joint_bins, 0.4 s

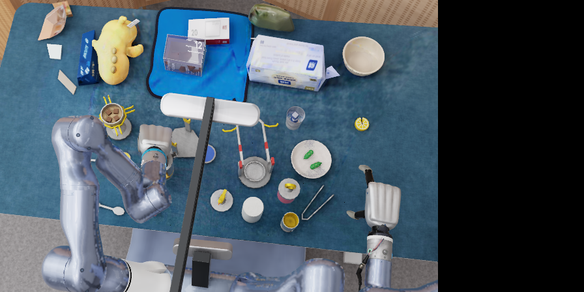R joints -1 -68 2 -108 -87 88 -16, 291 -359 168, 41 56 -72, 90 -14 41, 106, tips -21 66 139, -26 164 136, -27 82 75, -44 82 67, -61 88 57. L joints -96 -72 -16 -129 -44 86 48, 337 138 150, -9 -49 -87, 97 15 -19, 16, tips 29 96 109, 58 118 132, 54 83 87, 90 89 99, 80 91 59. Camera -82 -48 1505, 32 3 -95, 11 -99 0

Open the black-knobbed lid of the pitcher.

128 128 128 128 128 128 128 253 128 128 128 128 128 128 128 128 128 128 128 128 128 128 128 141 206 120 136 111 48 217 0 128 128 128 128 128 128 128 128 128 128 128 128 128 128 128
